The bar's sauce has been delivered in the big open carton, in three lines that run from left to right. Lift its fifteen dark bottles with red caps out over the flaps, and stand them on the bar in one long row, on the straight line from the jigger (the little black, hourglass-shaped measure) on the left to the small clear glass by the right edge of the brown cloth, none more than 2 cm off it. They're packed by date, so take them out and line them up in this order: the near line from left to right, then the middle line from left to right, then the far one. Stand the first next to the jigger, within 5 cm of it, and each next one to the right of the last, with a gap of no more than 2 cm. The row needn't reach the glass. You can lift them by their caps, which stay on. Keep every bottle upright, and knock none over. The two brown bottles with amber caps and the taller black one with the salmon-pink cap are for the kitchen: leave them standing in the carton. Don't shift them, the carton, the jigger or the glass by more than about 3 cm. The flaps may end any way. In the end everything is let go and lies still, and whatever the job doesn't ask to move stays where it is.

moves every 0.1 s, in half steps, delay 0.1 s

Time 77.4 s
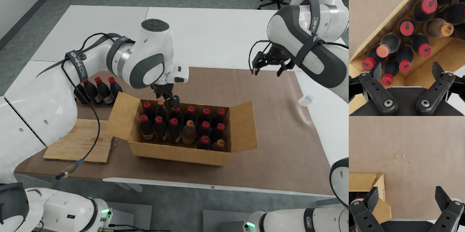C559 R596636379501600500599499488088e599580260 L491648349501600501565500424087e409580259

L568504449
L557504462
L561504463
L568506465
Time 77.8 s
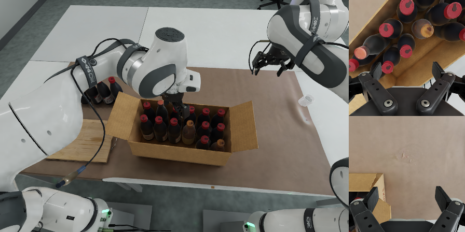C559 R596636379501600500599499488088e599580260 L500649340501600502564501423087e410580259

L577510460
L568510471496498502500
L570514473
L572518476
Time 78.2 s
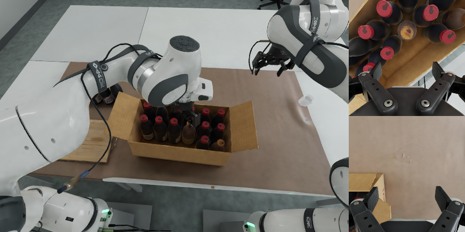C559 R596636379501600500599499488088e599580260 L508649332501600500564499423087e411580259

L582520472
L571518483
L571528483500500504500
L573536482
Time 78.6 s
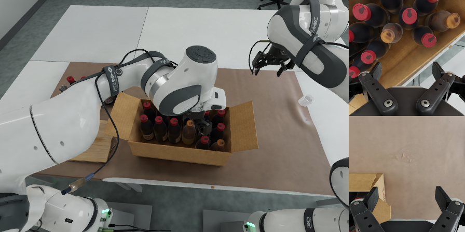C559 R596636379501600500599499488088e599580260 L517652324501600500564499423087e413581263

L577542478
L563534487
L550542498
L537548509
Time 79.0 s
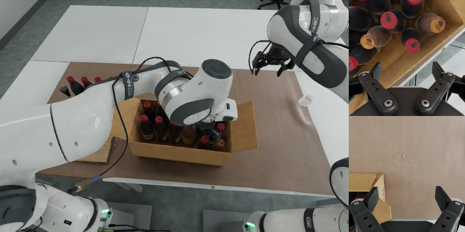C559 R596636379501600500599499488088e599580260 L525657319501600500563499422087e416582267

L531552514
L527552512
L519542511
L515538513
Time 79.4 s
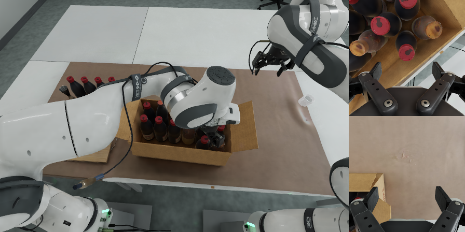C559 R596636379501600500599499488088e599580260 L528662318501600498563498422087e418583270

L509536513
L509534515
L507536514
L507534514
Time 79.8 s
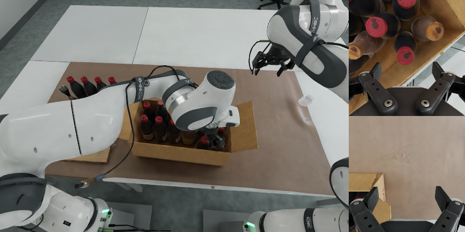C559 R596636379501600500599499488088e599580260 L528665318501600498563498422087e418583271

L509536513
L509534515
L509528515
L509522513
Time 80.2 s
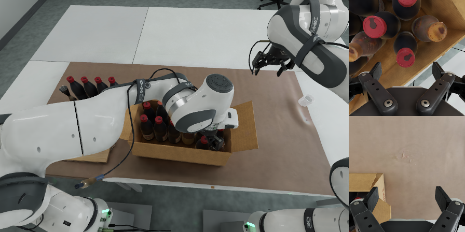C559 R596636379501600500599499488088e599580260 L528668318501600499563498422087e418583271

L509518513
L509516513
L509516513
L509516513
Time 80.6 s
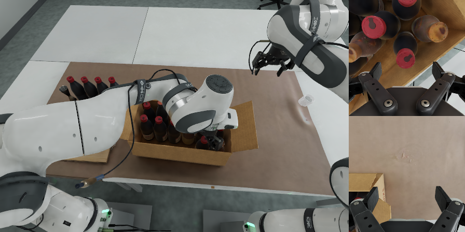C559 R596636379501600500599499488088e599580260 L528669319501600499563499423087e419583272

L511514509
L509508507
L508502505
L506494506
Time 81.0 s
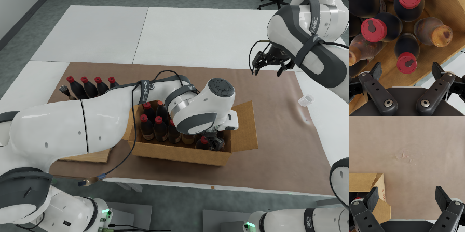C559 R596636379501600500599499488088e599580260 L529672320500600500564500423087e419584273

L504490504
L500492502
L498494500
L496498498
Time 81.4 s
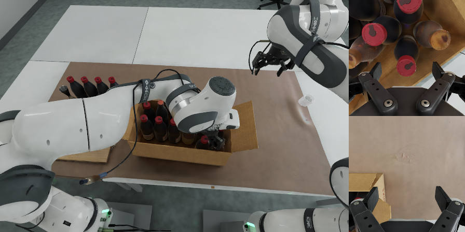C559 R596636379501600500599499488088e599580260 L530670320501600500564500423087e420584274

L494500498
L494500498
L496500500
hold
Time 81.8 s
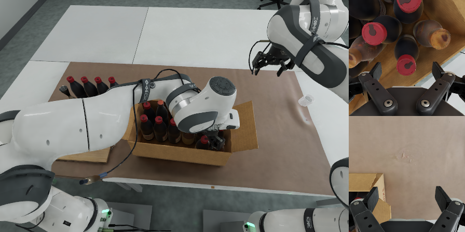C559 R596636379501600500599499488088e599580260 L530670320500600500564500423087e420584274

hold
hold
hold
L500500500500502500460
L500500500500502500460
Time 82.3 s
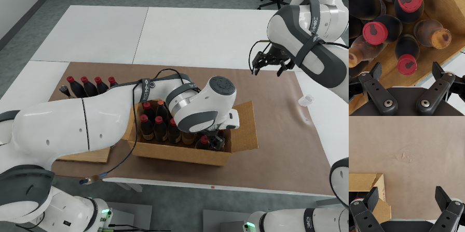C559 R596636379501600500599499488088e599580260 L529670320500600500564500423087e420584274

L500500500500502500460
L498500500500500500460
L498500500500500500460
L498500500500500500460
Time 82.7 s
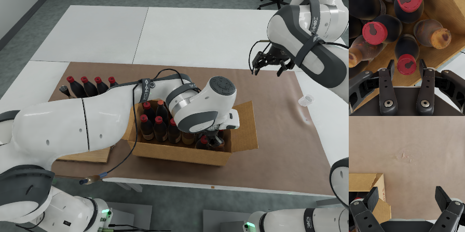C559 R596636379501600500599499488088e599580260 L529670320500600500564500423038e420584274

L500500500500502500462
L500500500500502500468
L500500500500502500468
L500500500500502500468
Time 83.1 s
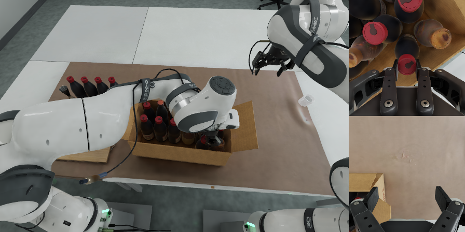C559 R596636379501600500599499488088e599580260 L529670320500600500564500423032e420584274

hold
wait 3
L500484500
L500468500
L500430500
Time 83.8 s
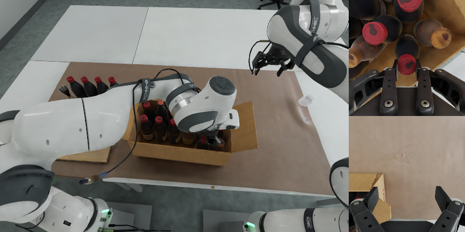C559 R596636379501600500599499488088e599580260 L529670320499600500563501422032e420584274

L504394502
L506358502
L506334500502498496490
L504322496502496494490
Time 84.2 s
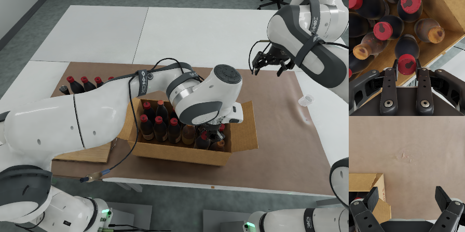C559 R596636379501600500599499488088e599580260 L529656321498600500563501422032e420584274

L503318492500496494490
L505320490500496494490
L507324489
L506330494
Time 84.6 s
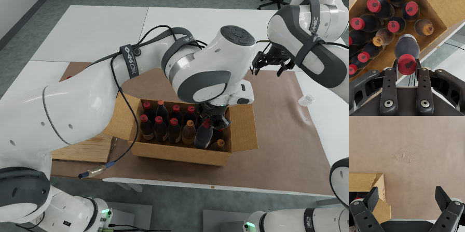C559 R596636379501600500599499488088e599580260 L527630321498600501563502423032e421585275

L504338498498496496490
L481360517496494494490
L461380535496494494490
L450416552495492492490
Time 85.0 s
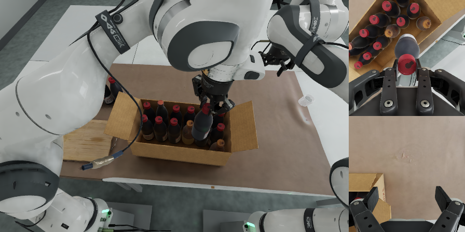C559 R596636379501600500599499488088e599580260 L521608322497600501564502423032e424587278

L446440558498496494490
L444454560
L461466541
L461472541
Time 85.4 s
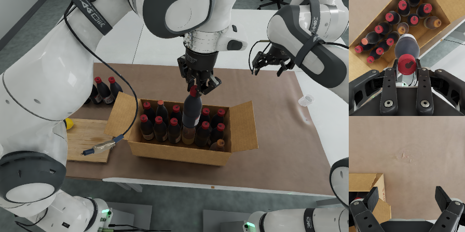C559 R596636379501600500599499488088e599580260 L512602333498600500566502425032e424588282

L459478543500500494490
L452478552
L461480539
L457480539
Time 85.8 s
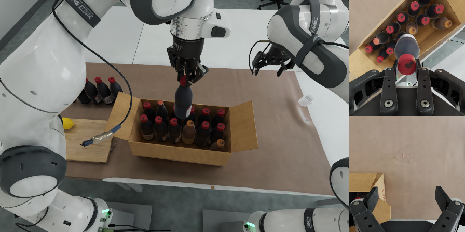C559 R596636379501600500599499488088e599580260 L504601342497600500567502426032e422588284

L457482539500500494490
L451482546500500494490
L460482533500500494490
L461486537499500492490
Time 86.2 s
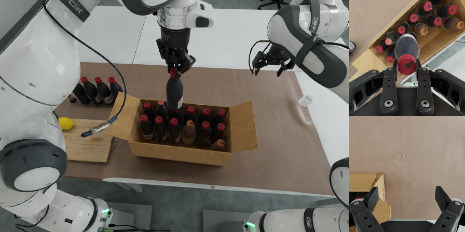C559 R596636379501600500599499488088e599580260 L497601352497600500567503426032e420588286

L459490539499500492490
L455492547499500492490
L467492537499502492490
L469498540499502492490
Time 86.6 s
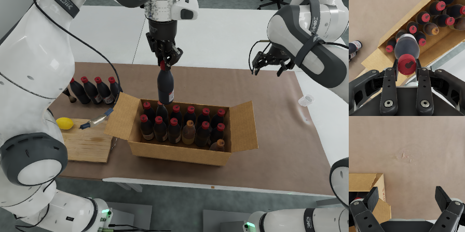C559 R596636379501600500599499488088e599580260 L488602360496600500568503427032e418588288

L471504544499502492490
L468512553499500490490
L479510544499500490490
L477516546501500490490
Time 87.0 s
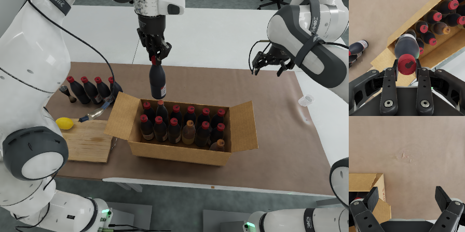C559 R596636379501600500599499488088e599580260 L480604369496600499568502427032e416588290

L476520548501500492490
L468526553501500492490
L477520540501500492490
L475524542501500492490
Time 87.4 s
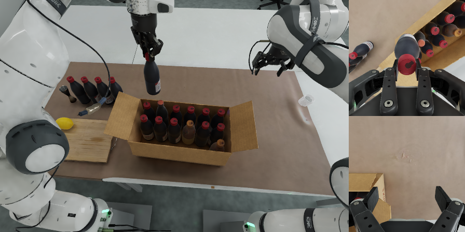C559 R596636379501600500599499488088e599580260 L474608377496600499569502427032e414589292

L475530542501500492490
L470536548501502492490
L479528536501502492490
L477532536501500490490
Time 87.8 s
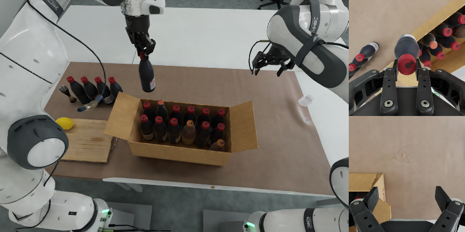C559 R596636379501600500599499488088e599580260 L467614385496600499569502427032e412589293

L477538536501500490490
L471544542501500492490
L476534532501500492490
L476540530501500492490
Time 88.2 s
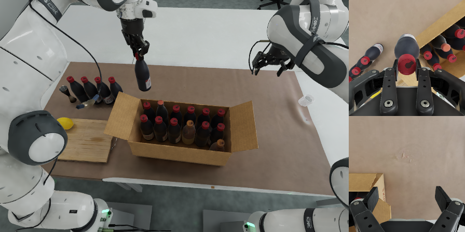C559 R596636379501600500599499488088e599580260 L461621392496600499569502428032e409589295

L476544530503500492490
L472552532503498492490
L480542524503498492490
L477546520503498492490
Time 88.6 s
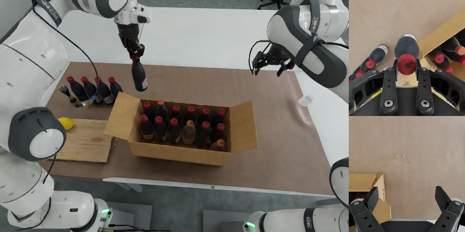C559 R596636379501600500599499488088e599580260 L455630399496600498569502428032e407590296

L475550518503500492490
L471556520503500492490
L477544512503498492490
L477546510503498492490
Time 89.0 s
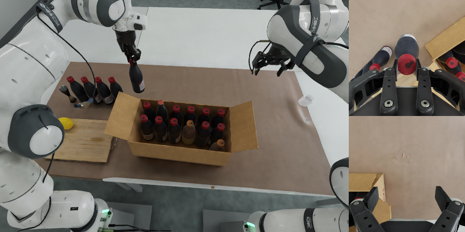C559 R596636379501600500599499488088e599580260 L449639404496600498569501428032e405590296

L475550508503498492490
L471560508503498492490
L478546504503498492490
L476550500505498492490
